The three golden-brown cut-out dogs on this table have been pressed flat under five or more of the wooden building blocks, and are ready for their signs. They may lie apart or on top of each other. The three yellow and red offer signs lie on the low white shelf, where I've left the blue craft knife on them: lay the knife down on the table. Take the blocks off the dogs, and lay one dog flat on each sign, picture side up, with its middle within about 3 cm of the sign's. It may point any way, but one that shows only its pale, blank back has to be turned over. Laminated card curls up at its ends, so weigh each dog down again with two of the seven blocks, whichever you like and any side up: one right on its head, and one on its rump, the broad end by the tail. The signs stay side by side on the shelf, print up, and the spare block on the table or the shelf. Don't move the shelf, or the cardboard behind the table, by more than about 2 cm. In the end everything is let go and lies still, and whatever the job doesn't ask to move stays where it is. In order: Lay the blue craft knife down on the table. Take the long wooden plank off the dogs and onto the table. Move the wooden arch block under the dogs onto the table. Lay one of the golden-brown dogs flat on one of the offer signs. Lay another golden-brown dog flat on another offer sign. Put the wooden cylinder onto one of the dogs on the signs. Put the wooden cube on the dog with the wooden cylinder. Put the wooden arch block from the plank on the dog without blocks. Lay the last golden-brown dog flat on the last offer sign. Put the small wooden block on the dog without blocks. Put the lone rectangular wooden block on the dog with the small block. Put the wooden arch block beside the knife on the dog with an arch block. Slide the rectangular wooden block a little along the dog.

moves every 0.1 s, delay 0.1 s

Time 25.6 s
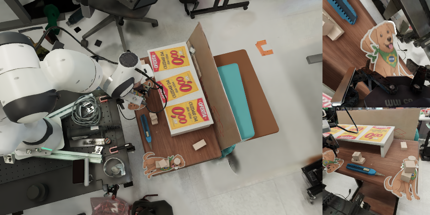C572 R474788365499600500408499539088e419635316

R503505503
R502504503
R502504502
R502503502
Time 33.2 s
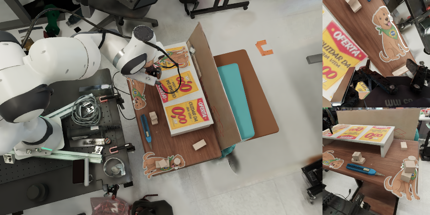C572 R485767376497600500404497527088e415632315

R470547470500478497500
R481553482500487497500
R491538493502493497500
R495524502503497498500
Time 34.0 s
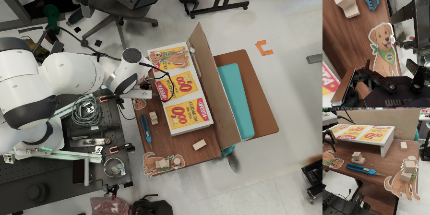C572 R475785366497600500400497502088e419635312

R500497502
R498498499
R497498497
R497498497
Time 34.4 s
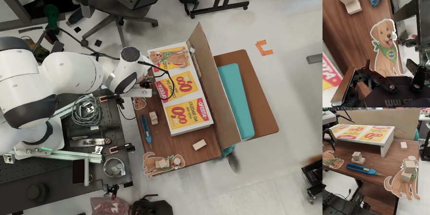C572 R476784368500600501400500502088e419635312

R498498497
R499498498
R499499498
hold
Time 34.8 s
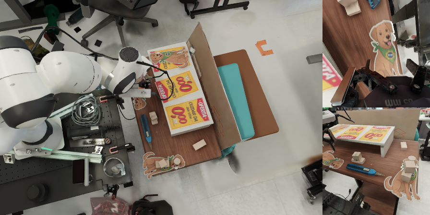C572 R476784367500600500400500502088e418634313

hold
hold
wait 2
R501511502
R501521502
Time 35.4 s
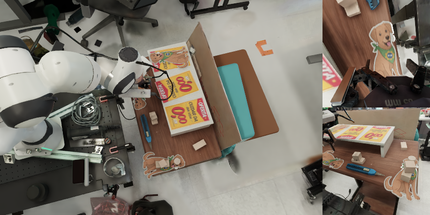C572 R475784367501600500400501502088e418634313

R501524503
R500524505
R501519506
R503515507
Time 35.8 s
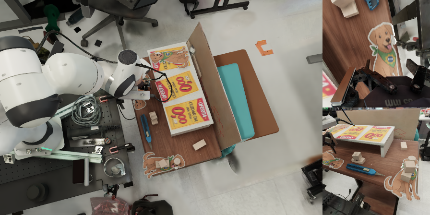C572 R475788366501600499400501502088e421636313

R505510507
R505508507
R505506506
R505506506
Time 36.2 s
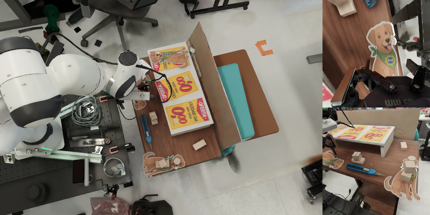C572 R474790366501600500400501502088e422637314

R505506505
R505506505
R504506505
R502505504
R501503502
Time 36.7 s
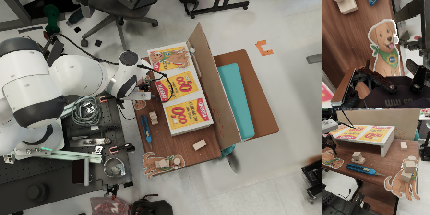C572 R475791367501600500400501502088e424638314

hold
hold
R500498498
R499498498
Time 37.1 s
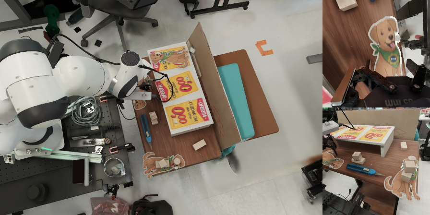C572 R476792368500600501400500503088e425639314

R499498498
R499498498
R499498498
R499498498
R499498498
R499498498499500500460
R500498499499500500460
R500498499499500500462
R500498500500500500473
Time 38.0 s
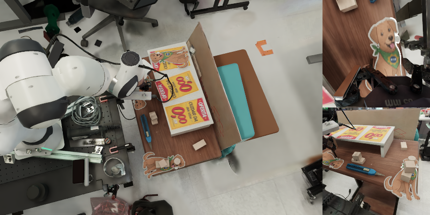C572 R476791367500600500400500502070e425639314

R497501500500501501483
R495500500501501501486
R496500501501501501486
R496500501501501501486
R496500501
R496500501
R496500501
R496500501
R496500501
R497499501
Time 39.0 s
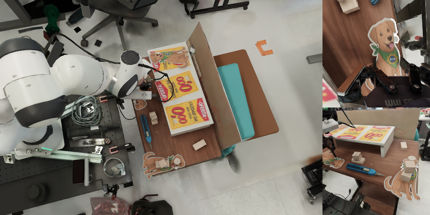C572 R476791367501600499400501503062e424638314

R498499501
hold
hold
hold
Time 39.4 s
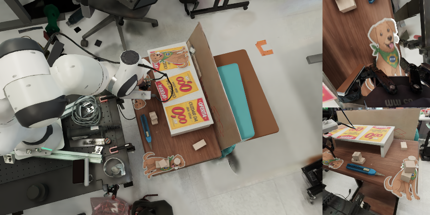C572 R475791368500600500400500504062e424638314

hold
hold
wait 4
R498489501
R496478501
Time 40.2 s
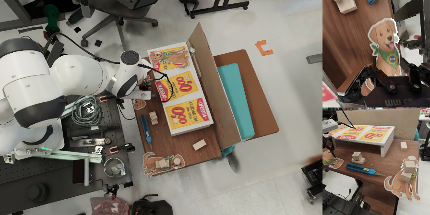C572 R475790368500600500400500504062e423637313

R495455501
R494437498
R501424494497499499490
R508418491496498498490
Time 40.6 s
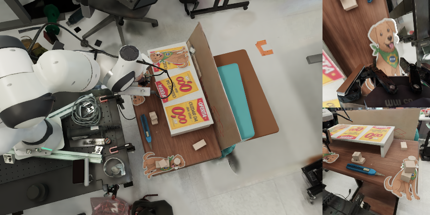C572 R475779371499600504400498505062e415632313

R523436490495514498490
R535455491496530499490
R546477497498544500490
R554493502500551502490
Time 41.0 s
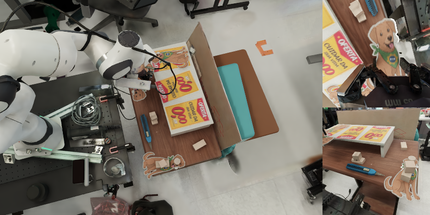C572 R480760368502600500402502520062e400625316

R559503504501554502490
R562510507501555503490
R562514509501556503490
R563515510501556503490
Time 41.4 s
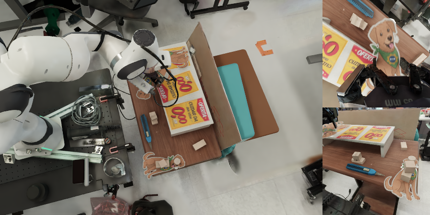C572 R495757367503600500426502568062e408628314

R563516509500556503490
R563516508499556503490
R558522506498544503490
R552528505497532502490
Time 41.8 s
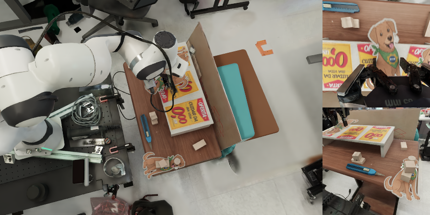C572 R511758368502600503473498596062e420635314

R537531503497519502490
R524531501496511502490
R515527500496506502490
R511522499496503501490
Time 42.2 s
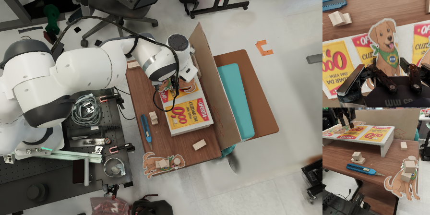C572 R519764369501600504492497600062e428641315

R509518499496503501490
R509516498496502500490
R509514498496502500490
R509513498496502500490
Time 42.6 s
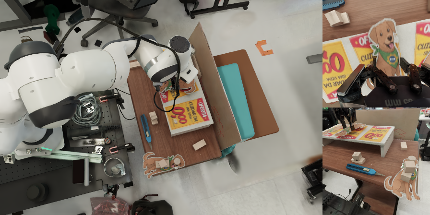C572 R519766370500600503493497600062e430643315

R509512498496502500490
R509512498496502500490
R508512498496502500490
R506511499497502500490
R504508499
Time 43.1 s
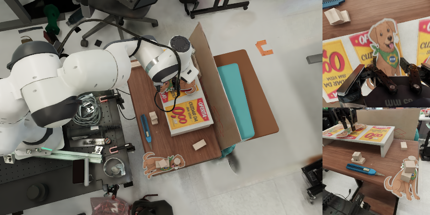C572 R521768369500600502494498600062e431644316

R503503499
hold
R500498499
R499498499
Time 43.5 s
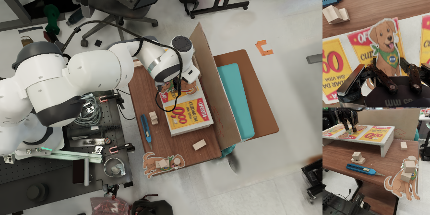C572 R522770369500600500495500600062e432646316

R498499499
R498499500
R498499500
R498499499
R498499499
R498499499
R498499500
R498499499500500500518
R498499499500500500518
R498498499500500500518
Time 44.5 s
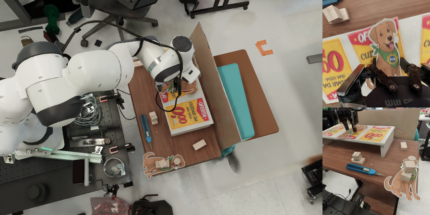C572 R522770369500600500495500600067e432646316

R498497499500500500509
R498486491500500500477
R498476483500500500477
R499475455500501500480
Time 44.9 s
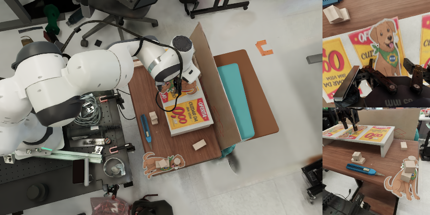C572 R522768369500600500495500600072e431645316

R498479430501502501490
R497487411502502501500
R496493402502503502500
R495496403502503501500
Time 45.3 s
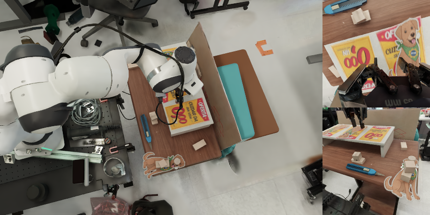C572 R524763349500600498499502600057e427640310

R496497407503502500500
R498497411503502499500
R499497412503502498500
R501497413503502498500
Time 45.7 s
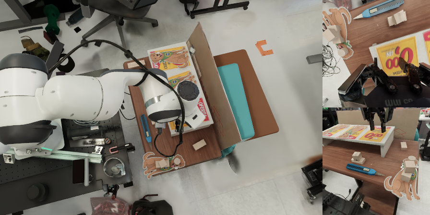C572 R523762314498600497505503600057e422637301

R501498413503502498500
R502512419504501498500
R504527425504501498500
R506542452504500498500
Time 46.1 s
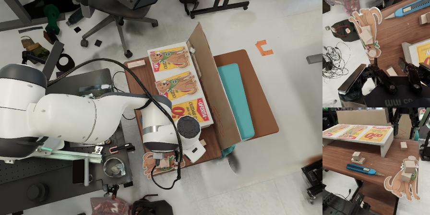C572 R521762289498600497508503600057e420637295

R508553477504499498500
R511543496504498498500
R512528503503497498500
R513513502501497497500
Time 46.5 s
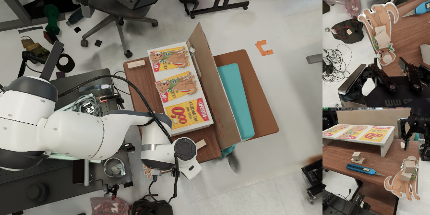C572 R520774280497600499510501599057e424641290

R513504499501497497500
R512501499500497497500
R511502499500497498500
R509503499
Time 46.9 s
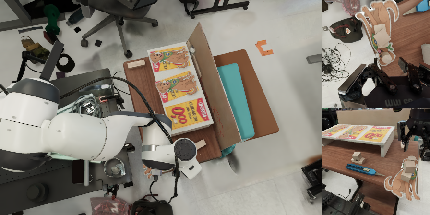C572 R521775280499600500509501600057e425642289

R507504499
R504504499
R502504499
hold
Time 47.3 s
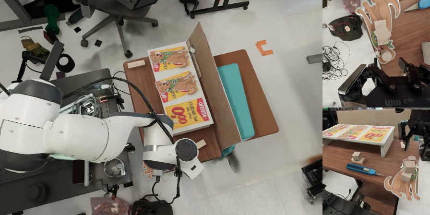C572 R523776280500600500507500600057e426643289

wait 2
R499498500
R499498500
R499498500
R498498500
R498499500
R498499500
R498499500
R498507501
R499515502
R499523503
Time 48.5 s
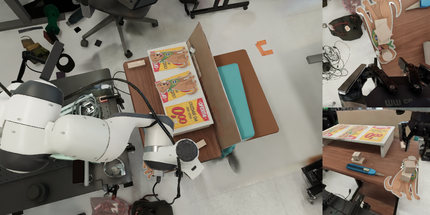C572 R523777280500600500507500600057e427644289

R500530503
R500530503
R500527502
R501519501
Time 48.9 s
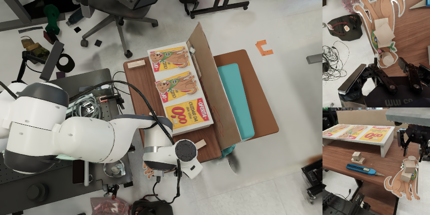C572 R522783280499600500506501600057e429646289

R502511501500503499500
R503506501500503499500
R503504501500503499500
R503503501500503499460
